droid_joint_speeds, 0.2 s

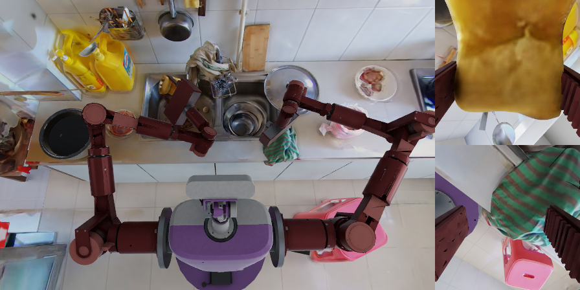R joints 23 56 1 -104 96 93 29, 399 -238 148, 0 0 -100, 64 -76 0, 59. L joints -40 87 25 -107 -53 118 8, 569 205 320, 78 58 -23, -57 53 -63, 65. Camera 12 2 1221, 32 0 -95, -2 -100 -1

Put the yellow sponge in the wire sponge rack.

[0.00, 0.00, 0.00, 0.00, 0.00, 0.00, 0.00, 0.37, 0.07, 0.48, 0.06, 0.03, 0.30, 0.00, 0.82, 0.74]
